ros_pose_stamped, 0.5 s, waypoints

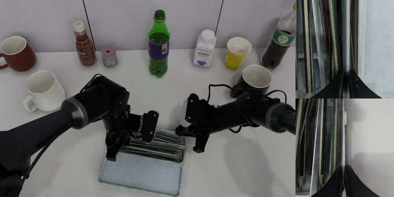R 342 -80 33, 12 65 -75, 98 -19 0, 2. L 300 71 45, -3 -5 -100, -98 21 2, 6. Camera 5 1 713, 55 1 -84, 0 -100 -1
right_pose: {position: {x: 0.3422, y: -0.0804, z: 0.0329}, orientation: {x: -0.722, y: -0.594, z: -0.272, w: 0.226}}
right_gripper: {position: 0.0019}
left_pose: {position: {x: 0.2998, y: 0.0714, z: 0.0454}, orientation: {x: 0.627, y: -0.779, z: 0.009, w: 0.029}}
left_gripper: {position: 0.0059}

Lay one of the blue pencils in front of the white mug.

right_pose: {position: {x: 0.3422, y: -0.0804, z: 0.0330}, orientation: {x: -0.723, y: -0.593, z: -0.271, w: 0.227}}
right_gripper: {position: 0.0005}
left_pose: {position: {x: 0.3044, y: 0.0902, z: 0.0675}, orientation: {x: 0.627, y: -0.779, z: 0.011, w: 0.027}}
left_gripper: {position: 0.0000}
